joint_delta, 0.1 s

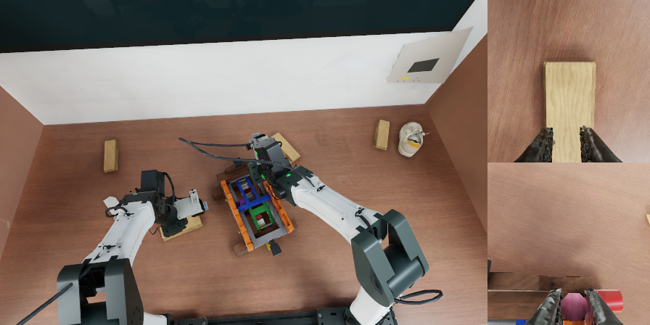R joints 29 108 74 -12 7 7, 455 -25 139, 66 22 -72, 32 -95 1, 13. L joints 2 97 56 -43 14 72, 307 219 68, 14 -24 -96, -94 -33 -5, 20. Camera 57 43 865, 48 -3 -88, -7 -100 -1

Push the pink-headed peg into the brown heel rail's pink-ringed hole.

R501503482516504512487
